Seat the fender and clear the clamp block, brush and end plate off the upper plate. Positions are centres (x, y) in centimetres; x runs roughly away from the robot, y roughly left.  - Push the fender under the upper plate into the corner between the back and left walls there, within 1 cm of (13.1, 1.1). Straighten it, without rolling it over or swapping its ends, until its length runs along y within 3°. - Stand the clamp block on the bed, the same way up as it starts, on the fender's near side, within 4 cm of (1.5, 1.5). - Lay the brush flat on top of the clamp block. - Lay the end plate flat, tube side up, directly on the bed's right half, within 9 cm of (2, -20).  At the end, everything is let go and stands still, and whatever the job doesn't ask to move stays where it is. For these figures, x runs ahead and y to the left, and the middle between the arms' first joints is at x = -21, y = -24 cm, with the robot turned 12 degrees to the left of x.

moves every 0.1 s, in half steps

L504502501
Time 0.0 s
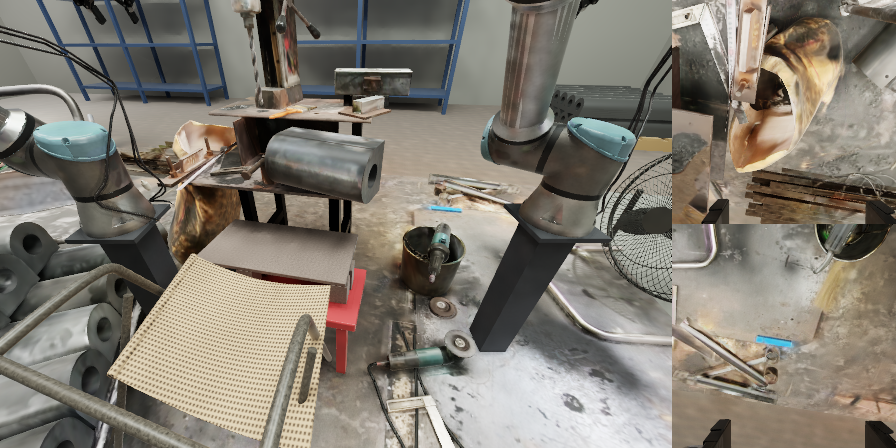C535 R649495485500588548400500499088 L348495482502588548400501502088

L515506506497500501500
L535512512496500499500
L561520520491498499500
L588528527488498499500
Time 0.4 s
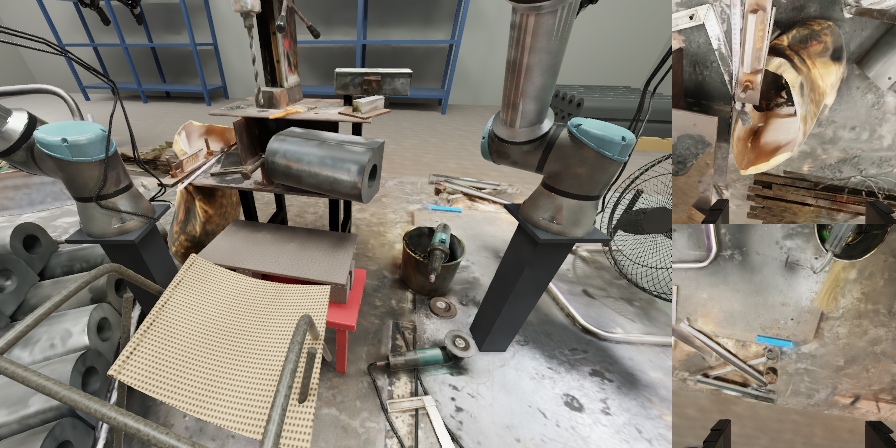C535 R649495485500588548400500499088 L352496483502589546400502501088

L617534532486498500500
L644540531484496501500
L670544527484496506500
L696550518485496507500
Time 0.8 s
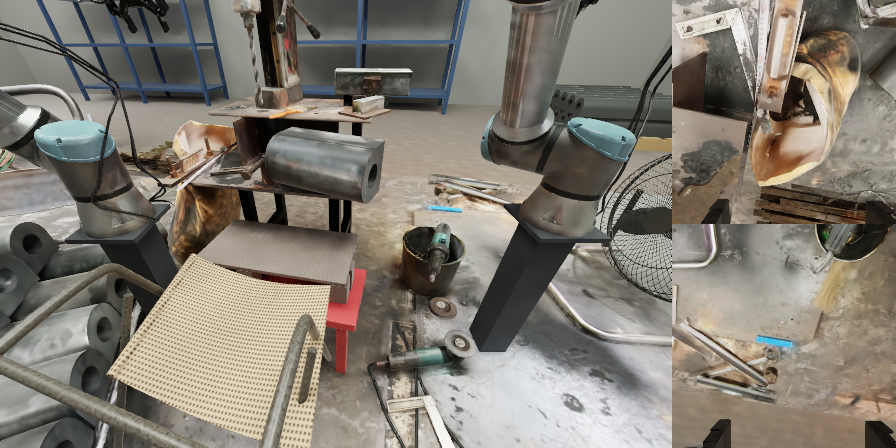C535 R649495485500588548400500499088 L368501487501592540400501500088

L720552505488496511500
L739554487491496513500
L754556466496498517500
L698542466498498513500
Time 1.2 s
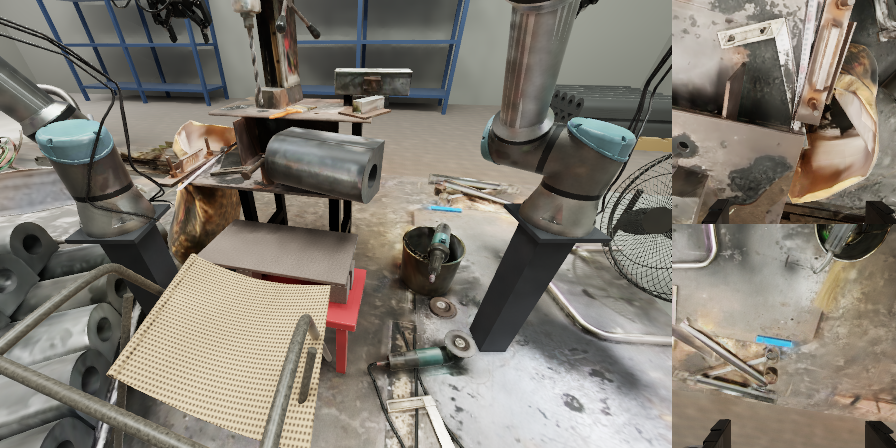C535 R649495485500588548400500499088 L395507487496593536400496499088

L706542447504500512500
L715542427508500513500
L736546400515502513500
L690536414512502511500
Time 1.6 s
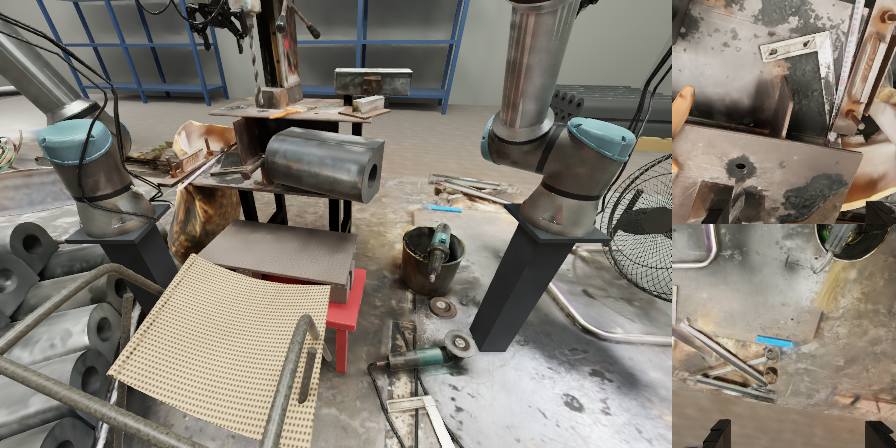C535 R649495485500588548400500499088 L420513479491592538400491498088

L696536392518504510500
L697536369523504506500
L710536339527508504500
L666528364523506501500
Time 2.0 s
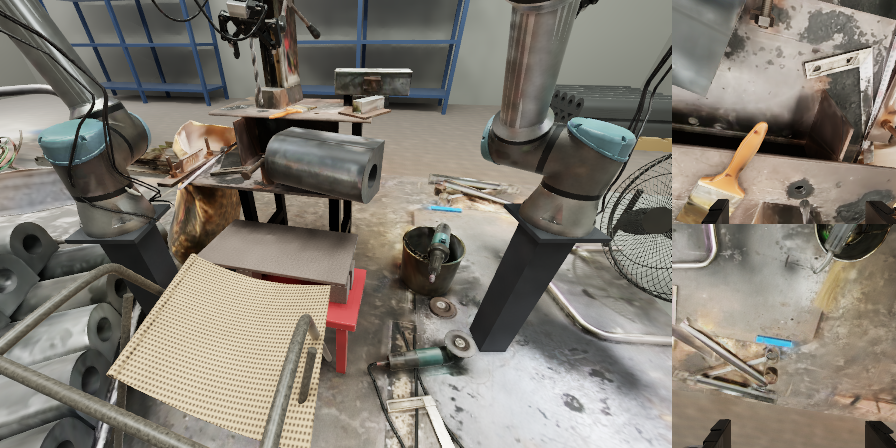C535 R649495485500588548400500499088 L444517465488588546401487499088

L664528346526508498500
L656528330528510495500
L657528307530512492500
L620522342525512493500
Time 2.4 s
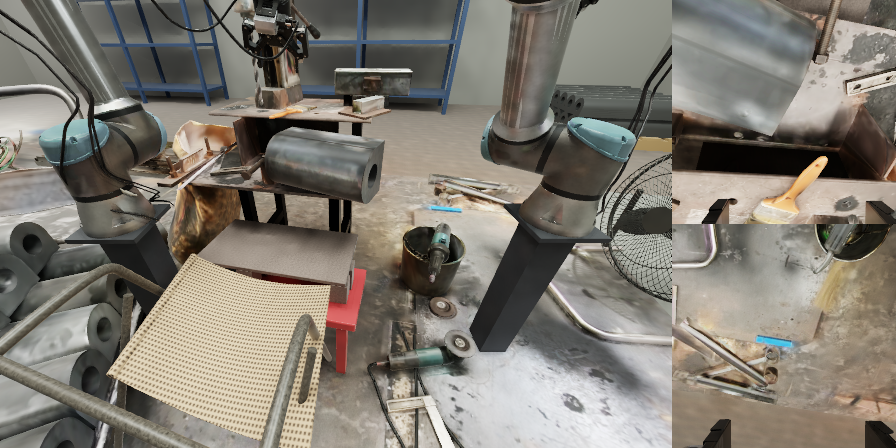C535 R649495485500588548400500499088 L463521446491583556401489502088

L613522332525512488500
L599520331523514487500
L594520322523514484500
L584518322523516484500
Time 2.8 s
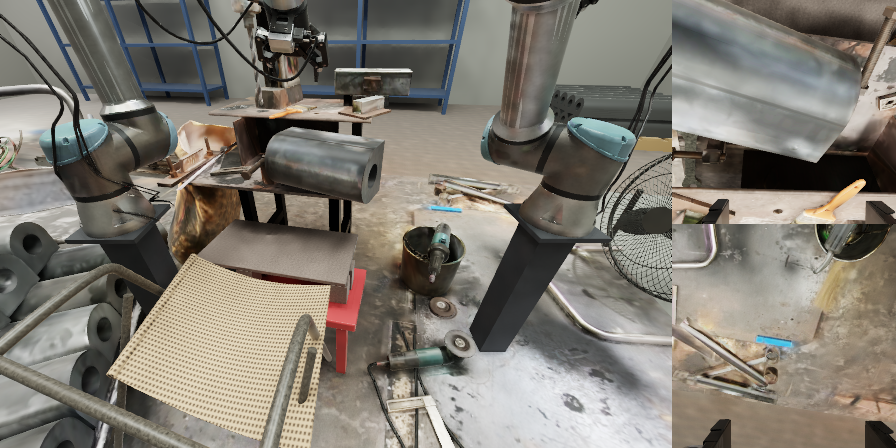C535 R649495485500588548400500499088 L476523426499577564400493506088

L569516336521514483500
L552514364517512485500
L536510398512510489500
L524506434507506493500
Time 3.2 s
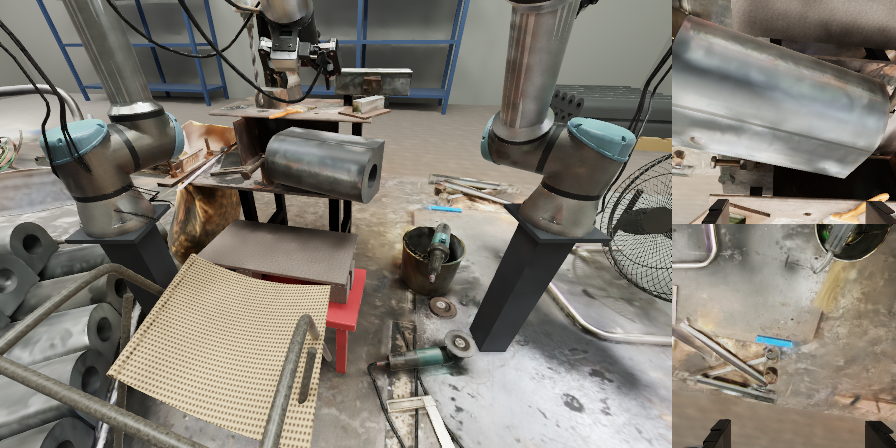C535 R649495485500588548400500499088 L483525409507572570401498511088

L514502461503504495500
L508500478
L504500491
L502500494
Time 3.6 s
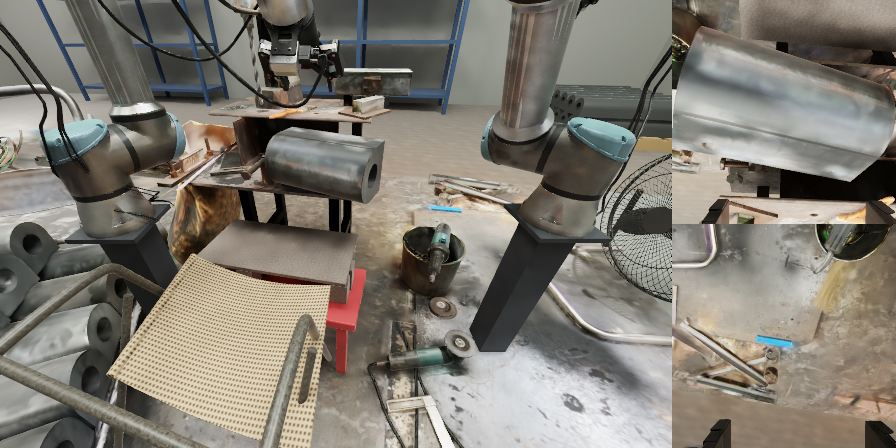C535 R649495485500588548400500499088 L484525405508571570401500512088

hold
hold
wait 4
L507502500
L526510494504494501500
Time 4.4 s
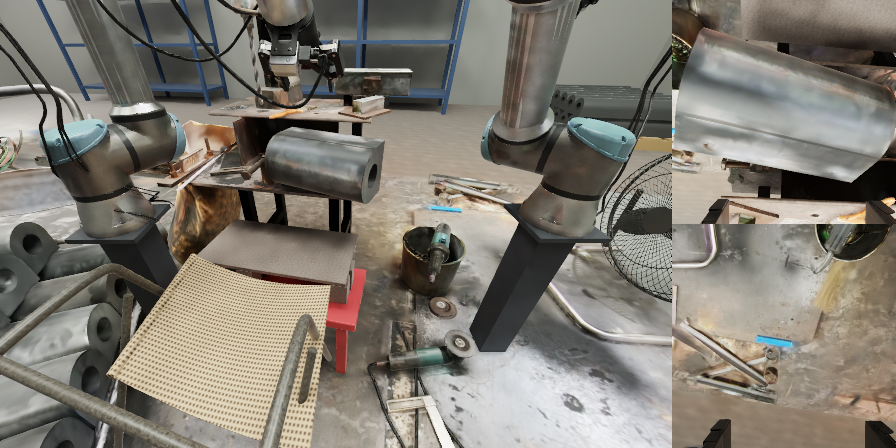C535 R649495485500588548400500499088 L484525405509571570401500512088

L556524485509488501500
L589544476513482502500
L620570471519474504500
L645600466523470501500
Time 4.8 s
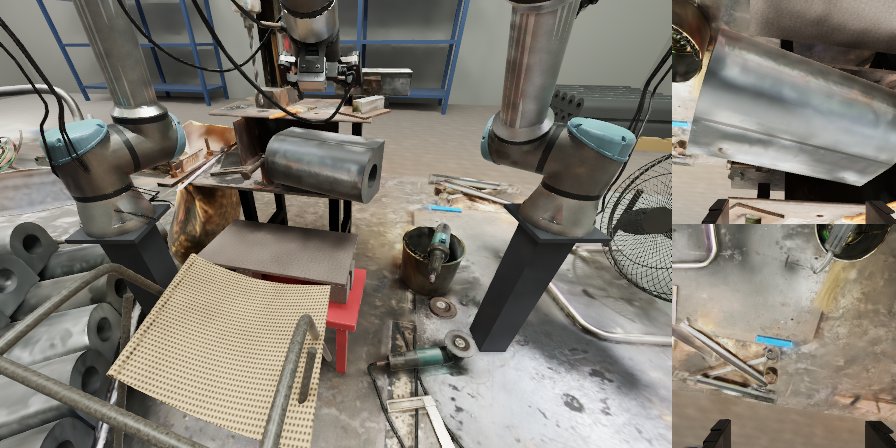C535 R649495485500588548400500499088 L492529402505568573400499507088

L661632467528468502500
L666662471530466502500
L660686479530468502500
L644698488530470502500
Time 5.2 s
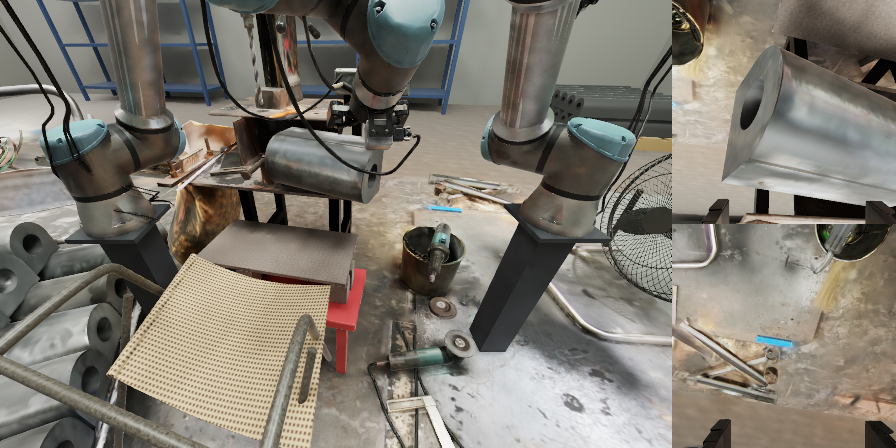C535 R649495485500588548400500499088 L513547398492558581400498492088

L623694497529474500500
L597676504524478500500
L569638506519484501500
L542592507512490501500
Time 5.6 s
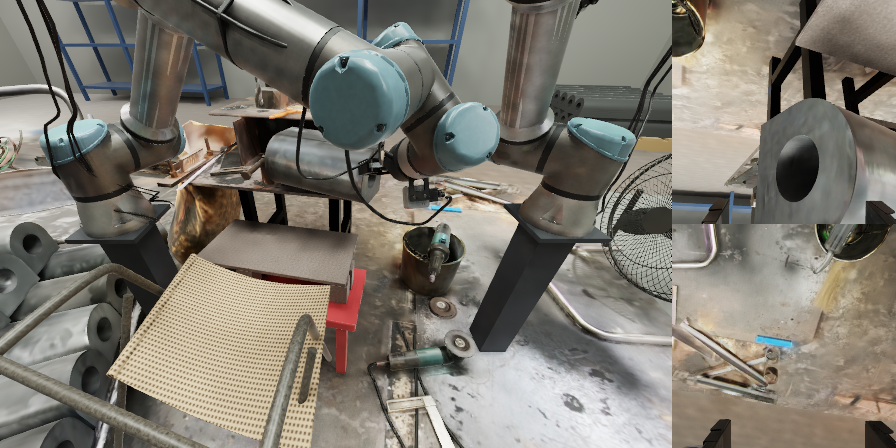C535 R649495485500588548400500499088 L526568397484549586402500482088

L523554506507494500500
L511528505
L505514503
L503506502
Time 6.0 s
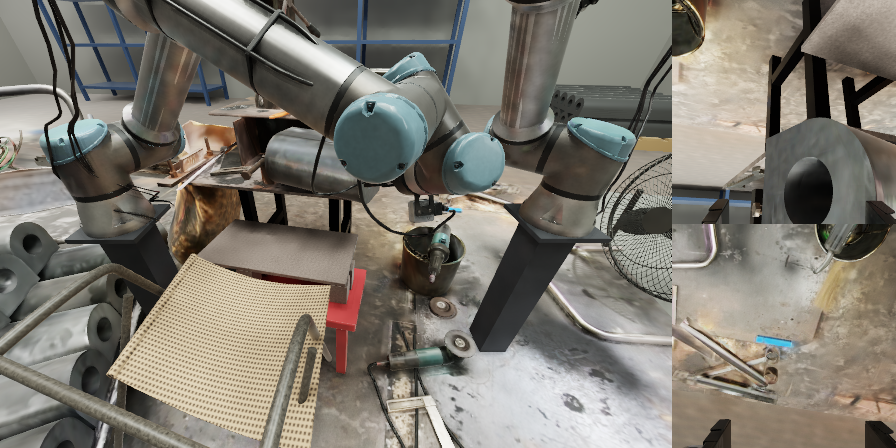C535 R649495485500588548400500499088 L528573398483547587402500481088

hold
hold
hold
hold
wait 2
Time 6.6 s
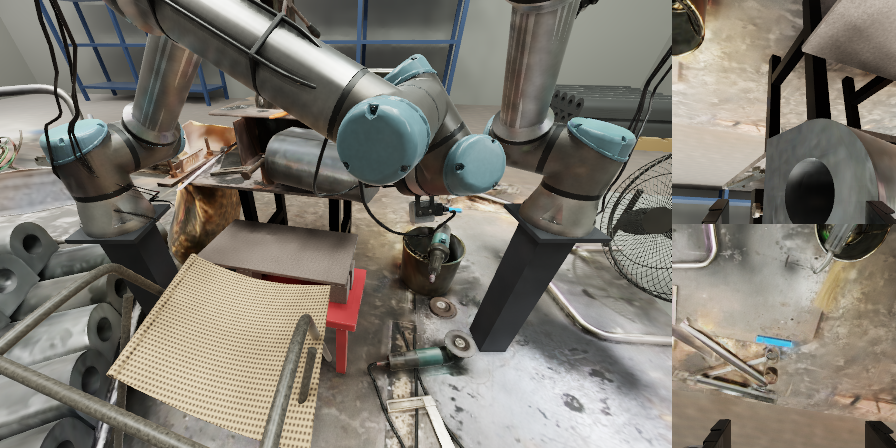C535 R649495485500588548400500499088 L528573398483547587402500480088

L492498502500500500460
L485500507500500500460
L478500511500500500460
L472498512
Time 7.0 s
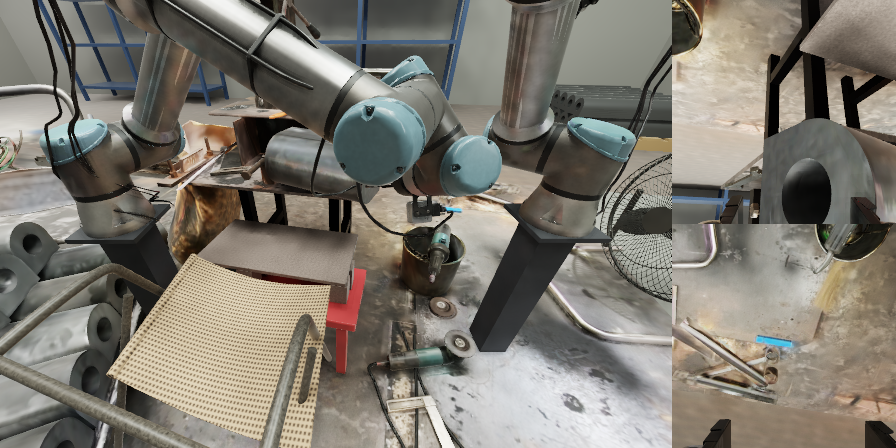C535 R649495485500588548400500499088 L527574399483547587402500480064

L470498516500500500460
L468496515500500500460
L468496515500500500460
L469496513500500500460
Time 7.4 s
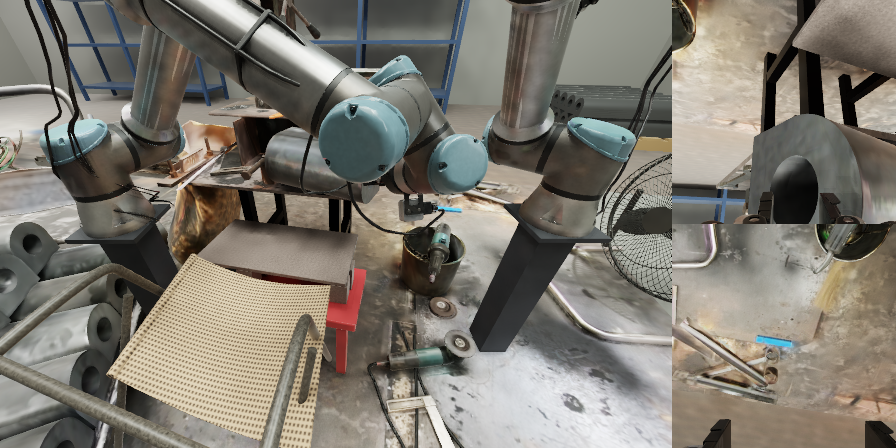C535 R649495485500588548400500499088 L524574400482547587402500480026

L468496515500500500467
L469496513500500500483
L473494511500500500492
L476492510500500500493
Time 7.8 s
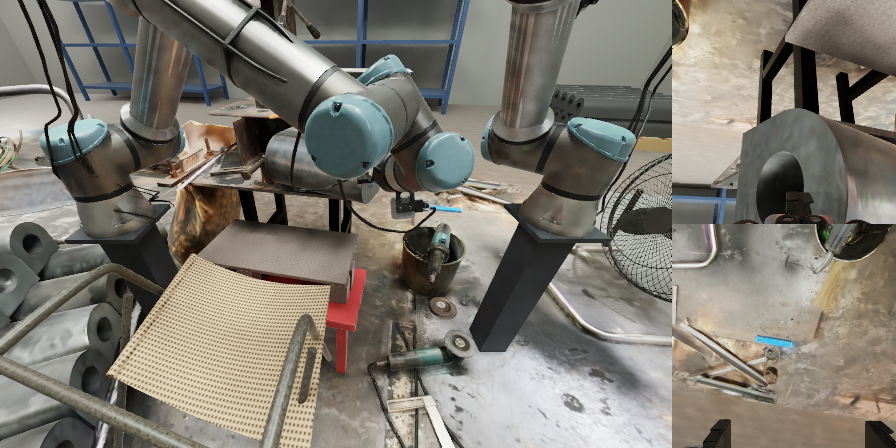C535 R649495485500588548400500499088 L520573402482546587402499480001

L480492508
L481492506
L479494510498502499500
L477496513
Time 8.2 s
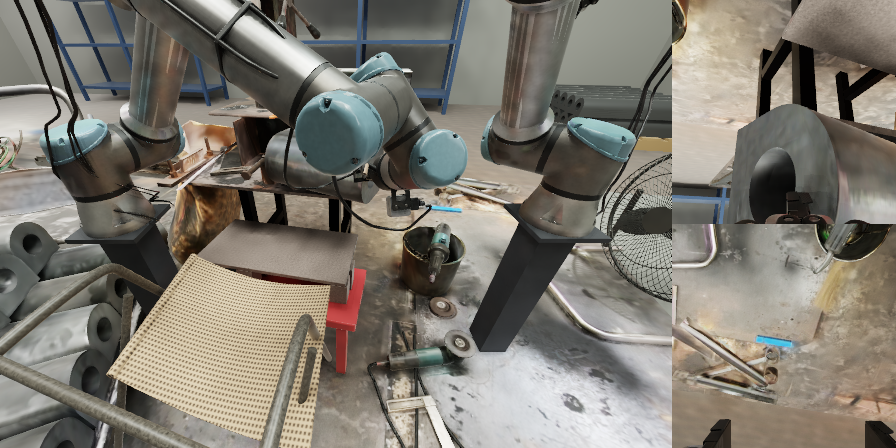C535 R649495485500588548400500499088 L518573403483547587402500481000

L473496515
L470496518501504503500
L471494521
L465494522
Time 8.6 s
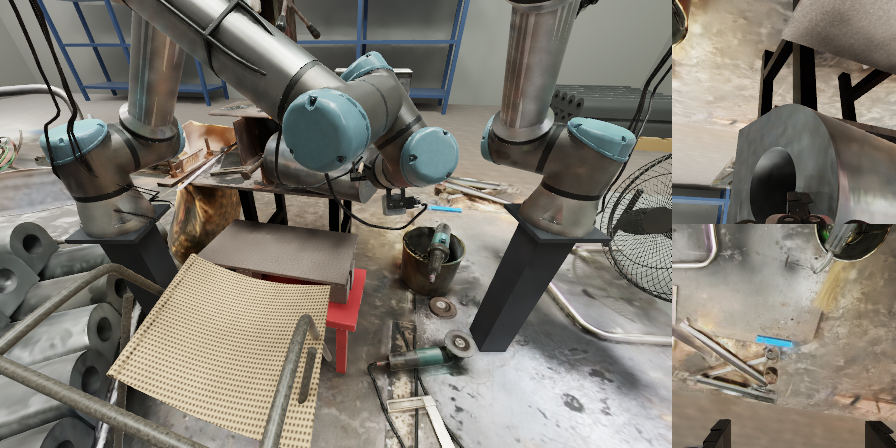C535 R649495485500588548400500499088 L517573403484547587402501482000

L500500500500500500500
L500500500
hold
hold
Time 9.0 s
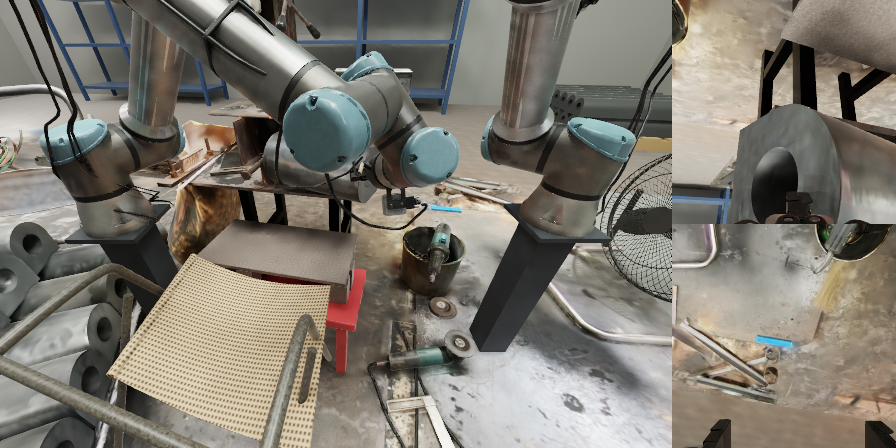C535 R649495485500588548400500499088 L517573403484547587402501482001

hold
hold
hold
hold
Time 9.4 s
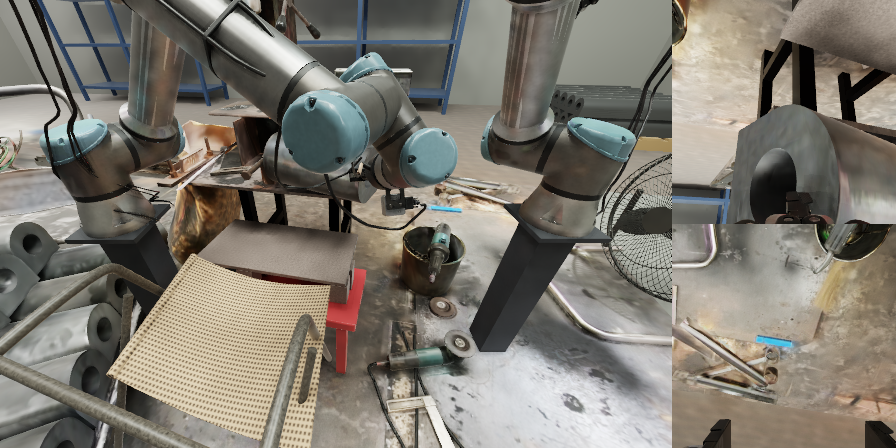C535 R649495485500588548400500499088 L517573404484547587402501482001

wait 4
L501490484
L505478467
L509460441
L516446416
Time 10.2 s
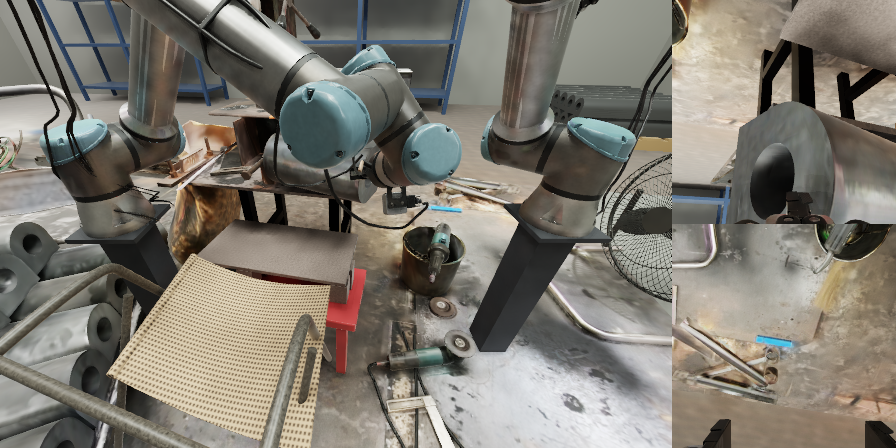C535 R649495485500588548400500499088 L517570401484547587402501482000

L518444410
L517448412
L514462434
L509476455
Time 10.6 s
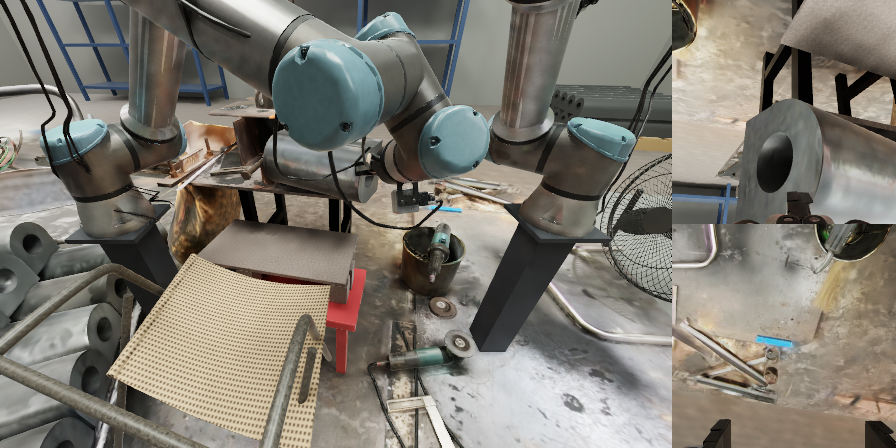C535 R649495485500588548400500499088 L519564392484547587402501482000

L505488475
L503496485
L501502491
L502504494
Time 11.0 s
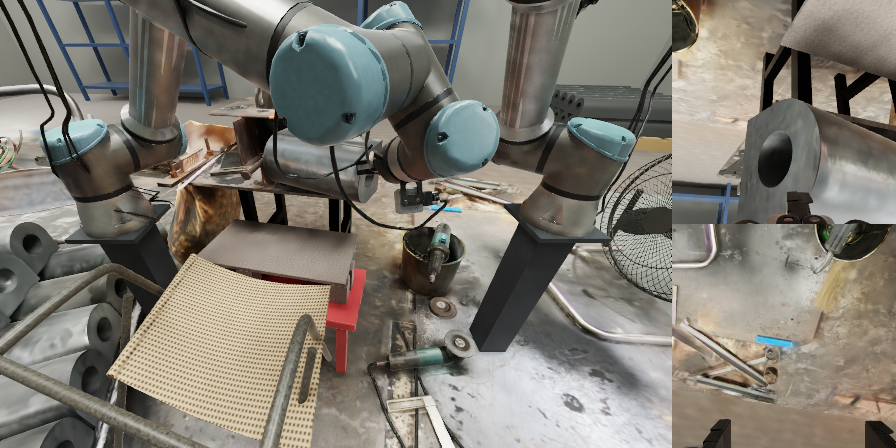C535 R649495485500588548400500499088 L519562389484547587402501482001

L501504498
hold
hold
L494504505
L476514510
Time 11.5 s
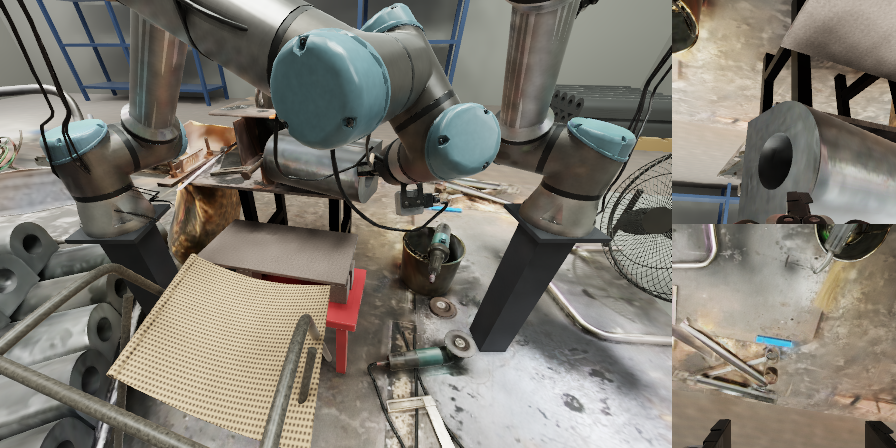C535 R649495485500588548400500499088 L519563388484547587402501482001

L448530523500498500500
L415546536
L377562552500494500500
L344574568500494500500
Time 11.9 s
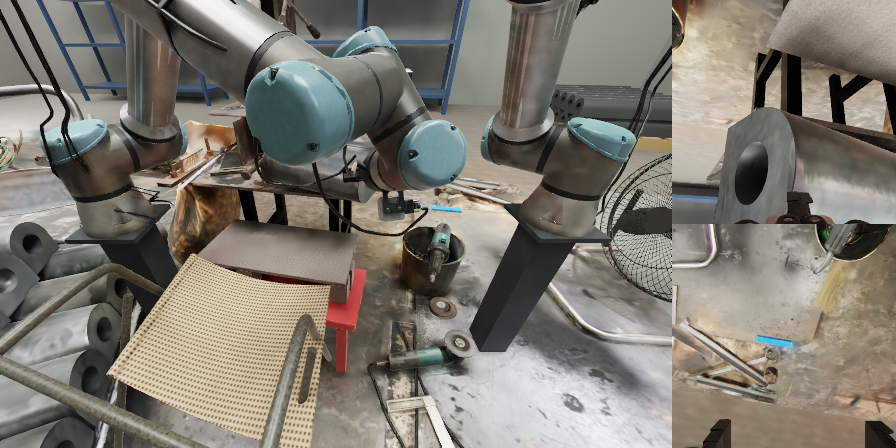C535 R649495485500588548400500499088 L511569392483547587402500481001

L315584582500492500500
L296586593500492500500
L283586601500492500500
L284580602500492500500
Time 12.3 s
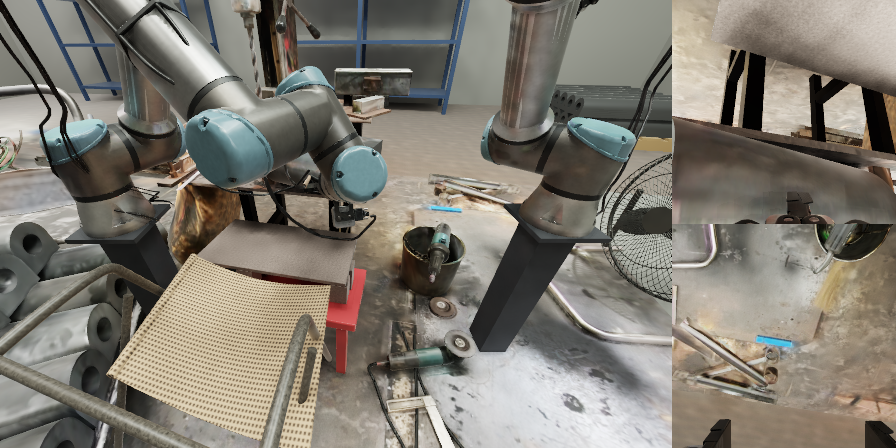C535 R649495485500588548400500499088 L488579402480547586403500478001

L297570598500494500500
L323556587
L366540568
L411524545
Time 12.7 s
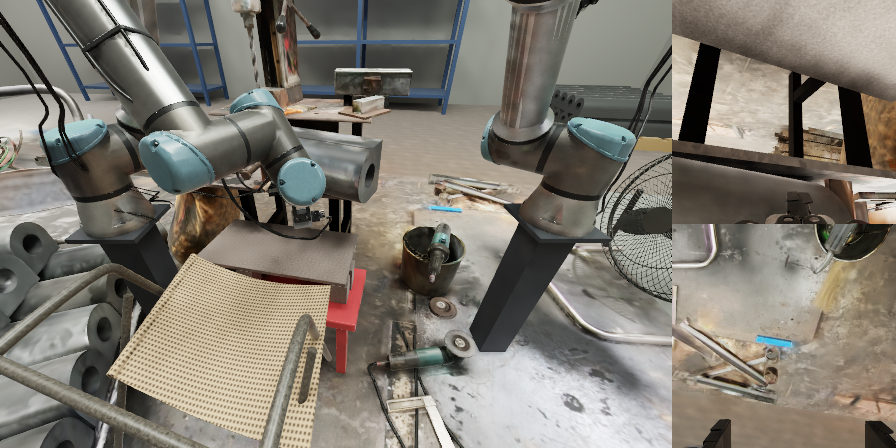C535 R649495485500588548400500499088 L466587413479547586403500476001

L447514527
L473506515
L485502507
L492500504
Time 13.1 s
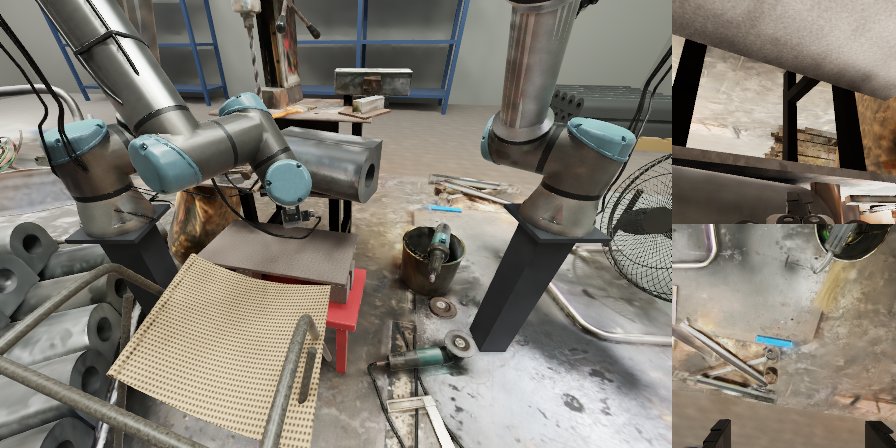C535 R649495485500588548400500499088 L462588415478547586403500476001

L496498502
hold
hold
hold
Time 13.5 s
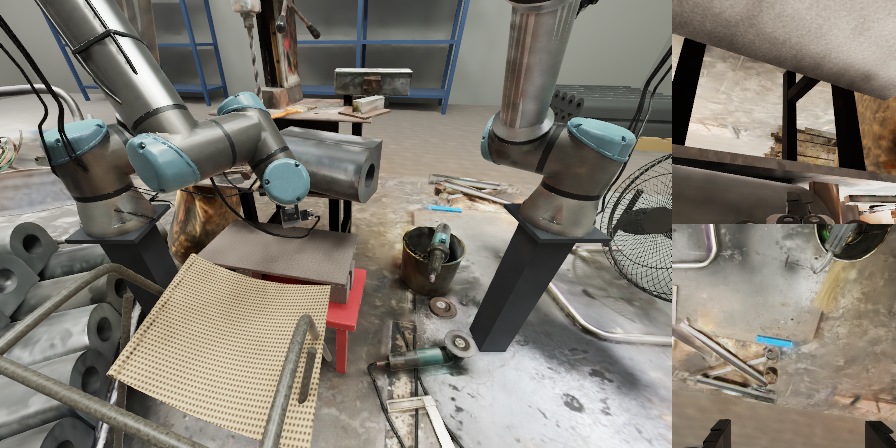C535 R649495485500588548400500499088 L461588415479547586403500476001

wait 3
L504500508500498500500
L509500516
L513502526
L517502531
L518502534
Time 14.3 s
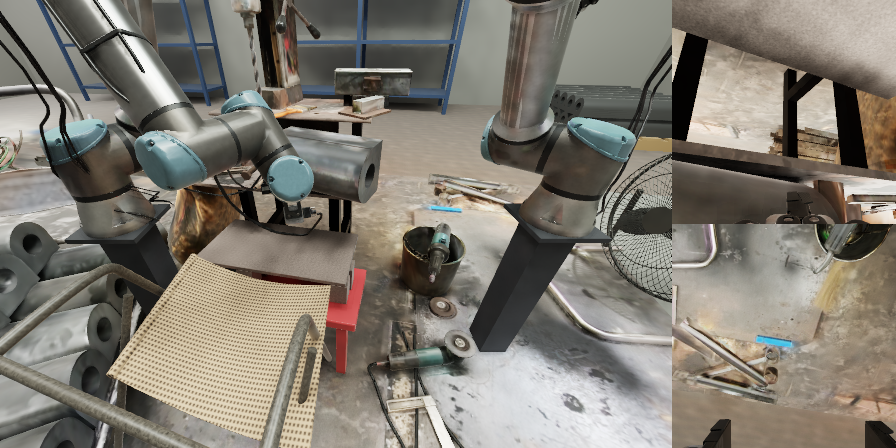C535 R649495485500588548400500499088 L462587418478547585403500475001

L518502534499498502500
L517500529
L516498523
L512500521
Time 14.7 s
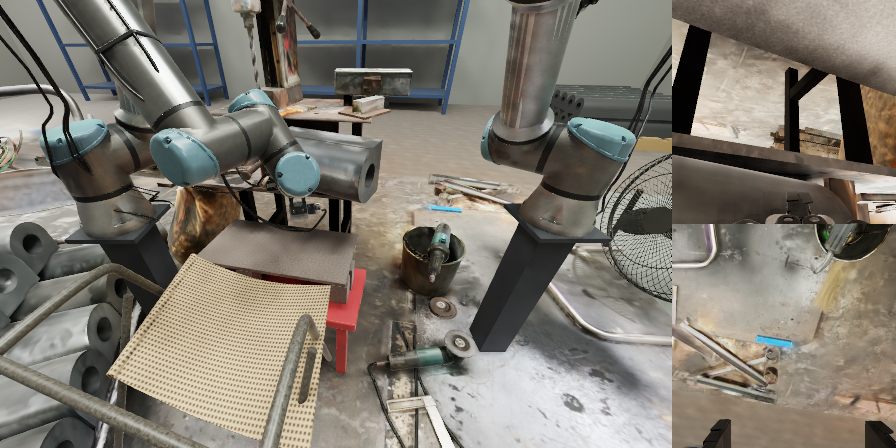C535 R649495485500588548400500499088 L464587421477547585403500474001

L510500521
L510502524
L511502527
L513500531
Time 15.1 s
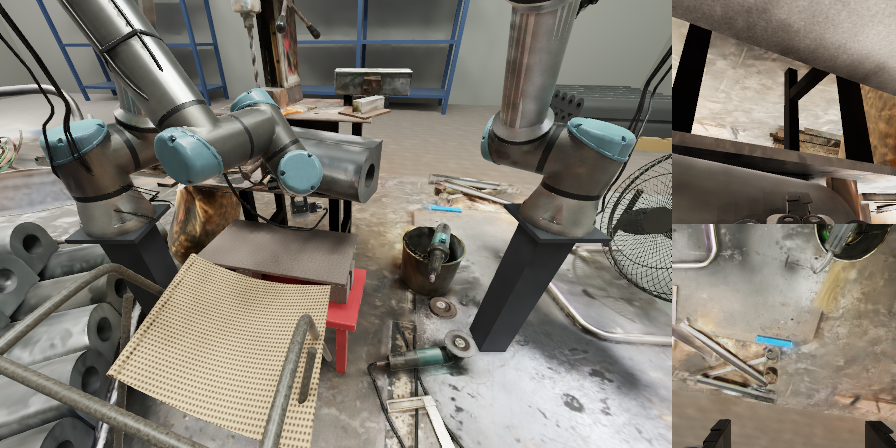C535 R649495485500588548400500499088 L465587422477548585403500474000

L517500536
L518500537
L519500535
L522500542
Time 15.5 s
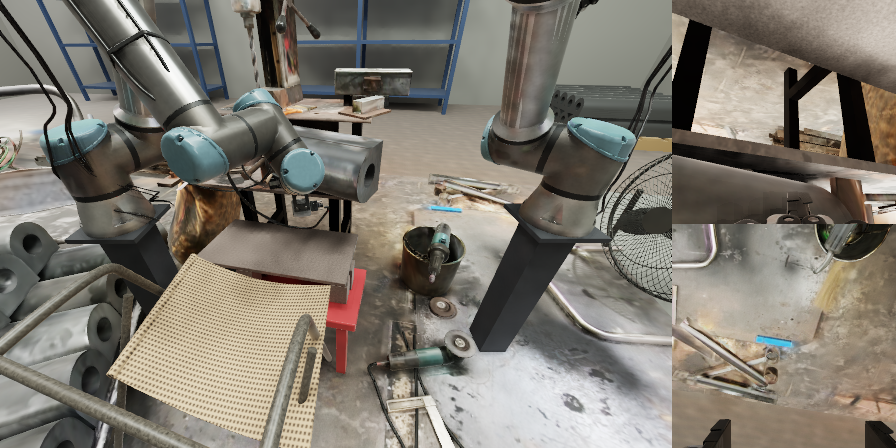C535 R649495485500588548400500499088 L465588424476548585404499473000

L522498542
L525498544
L527500553
L527498553
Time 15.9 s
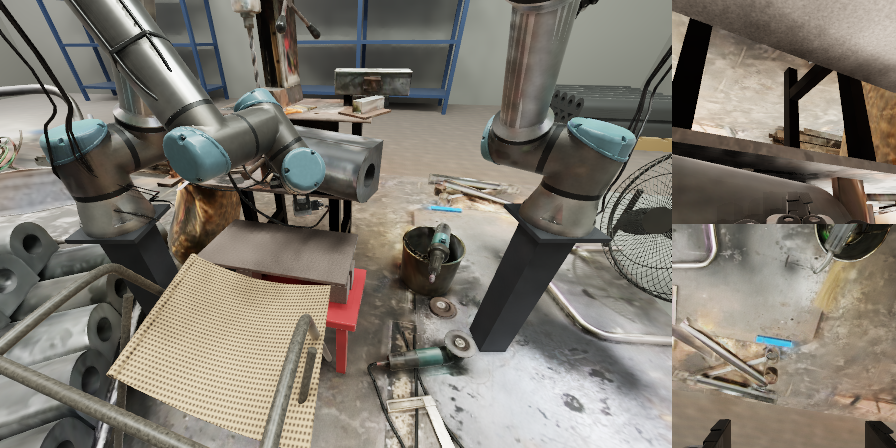C535 R649495485500588548400500499088 L465588424476548584404499473000

L531498558
L533498564
L500500500500500500500
hold
L497500491
L496500492
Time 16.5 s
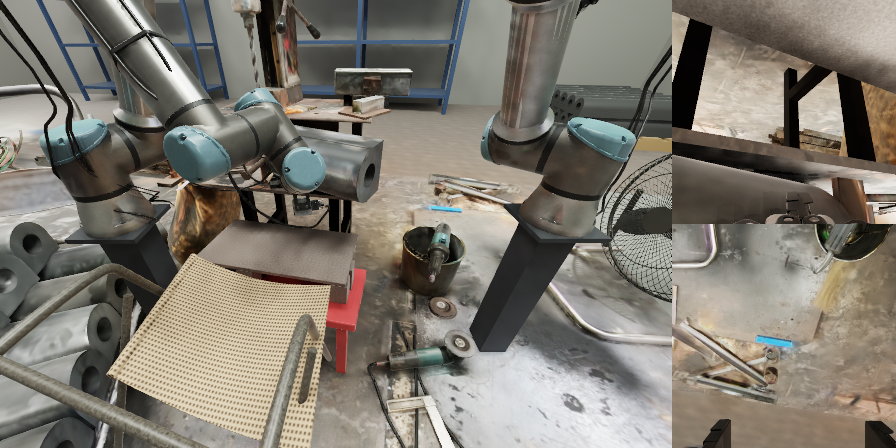C535 R649495485500588548400500499088 L465588424476548584404499473001

L501498491503502499500
L506496495503504499500
L511496498
L514496500
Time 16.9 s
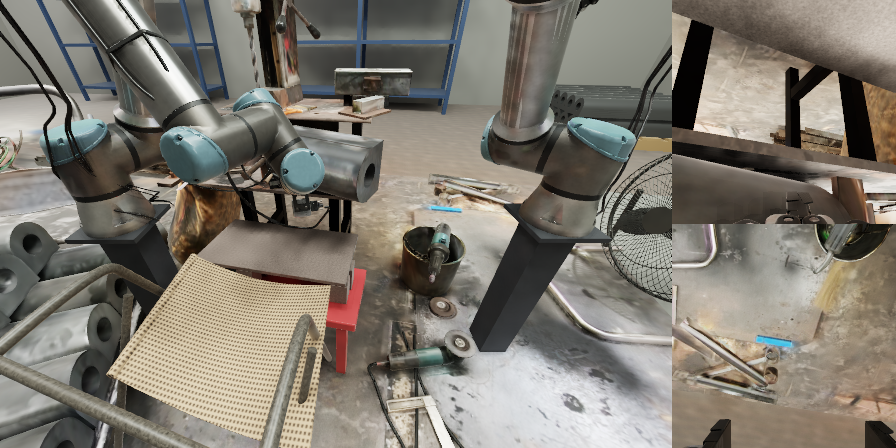C535 R649495485500588548400500499088 L466587423477548585403500474001

L515498506
L516500509
L515500513
L516500516
